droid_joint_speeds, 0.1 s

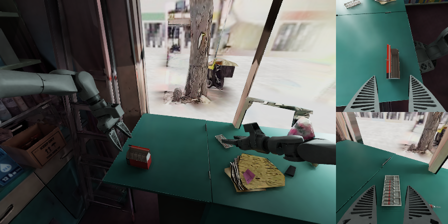R joints 15 -81 -100 -99 81 -4 -2, 661 -342 61, 75 26 -61, 33 -94 0, 81. L joints -51 55 122 -72 -36 -9 -72, 549 247 142, -9 -40 -91, -97 24 -1, 83. Base. Camera 60 25 644, 84 1 -54, 1 -100 0

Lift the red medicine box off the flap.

[0.00, 0.00, 0.00, 0.00, 0.00, 0.00, 0.00, 0.32, 0.17, -0.07, 0.02, -0.04, 0.00, 0.02, 0.21, 0.33, 0.000, 0.000, 0.00]
